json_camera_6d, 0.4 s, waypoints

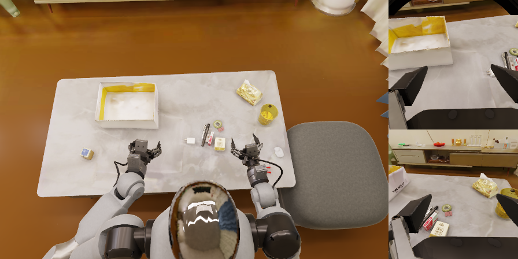R 219 30 1238, -18 -77 61, 98 -18 7, 98. L -206 49 1230, 9 -55 83, 99 11 -4, 98. Camera 1398, 0 -38 -93
{"right": {"position": [0.219, 0.030, 1.238], "rotation": [-0.058, -0.615, -0.786, 0.982, -0.178, 0.066], "gripper": 0.098}, "left": {"position": [-0.206, 0.049, 1.230], "rotation": [0.066, -0.831, -0.552, 0.993, 0.107, -0.042], "gripper": 0.098}}

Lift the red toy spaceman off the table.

{"right": {"position": [0.231, 0.050, 1.254], "rotation": [-0.211, -0.666, -0.716, 0.936, -0.348, 0.047], "gripper": 0.098}, "left": {"position": [-0.206, 0.049, 1.230], "rotation": [0.066, -0.831, -0.552, 0.993, 0.107, -0.042], "gripper": 0.098}}
